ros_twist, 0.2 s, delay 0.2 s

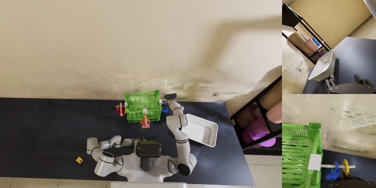R 517 -210 255, 53 0 -85, 17 -98 10, 5. L 216 -88 148, 9 -97 -22, -75 8 -66, 63. Camera -126 14 1422, 54 2 -84, 3 -100 -1

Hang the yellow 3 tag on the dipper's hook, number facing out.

right_twist: {linear: {x: 0.002, y: 0.004, z: -0.004}, angular: {x: 0.00, y: 0.03, z: 0.00}}
right_gripper: {position: 0.018}
left_twist: {linear: {x: 0.000, y: 0.000, z: 0.000}, angular: {x: 0.00, y: 0.00, z: 0.00}}
left_gripper: {position: 0.064}
